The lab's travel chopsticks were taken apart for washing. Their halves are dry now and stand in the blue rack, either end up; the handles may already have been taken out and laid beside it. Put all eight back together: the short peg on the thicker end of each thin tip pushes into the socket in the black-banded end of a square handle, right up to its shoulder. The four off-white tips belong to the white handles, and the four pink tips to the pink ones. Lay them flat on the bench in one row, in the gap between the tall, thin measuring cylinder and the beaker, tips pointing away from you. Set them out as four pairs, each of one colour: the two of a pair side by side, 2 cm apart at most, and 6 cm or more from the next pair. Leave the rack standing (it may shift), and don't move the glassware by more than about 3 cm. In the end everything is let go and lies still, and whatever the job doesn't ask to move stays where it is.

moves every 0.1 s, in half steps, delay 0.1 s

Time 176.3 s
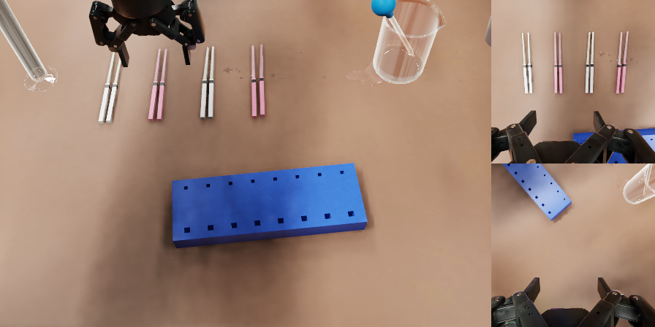C558 R571618326501600500558500582088e611512219 L461644382500600500600500501088e404525290

L510490494
L509490495
L509490495
L506494495
hold
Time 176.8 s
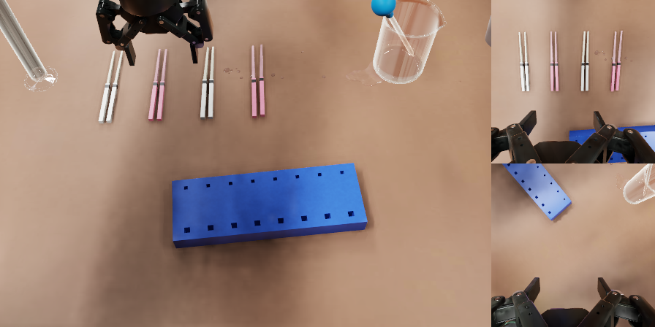C558 R571618326501600500558500582088e611512219 L464642381500600500600500501088e405525289

hold
hold
hold
hold
hold
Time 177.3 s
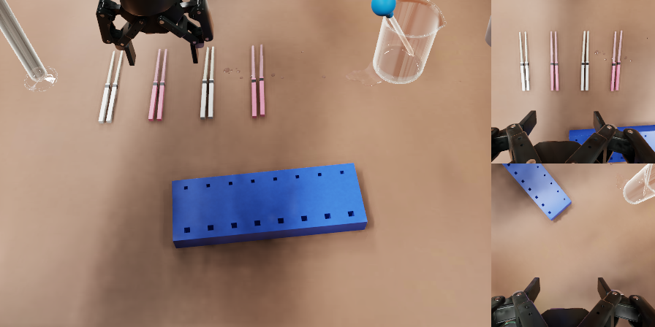C558 R571618326501600500558500582088e611512219 L463642381499600500600501501088e405524289

hold
hold
hold
hold
hold
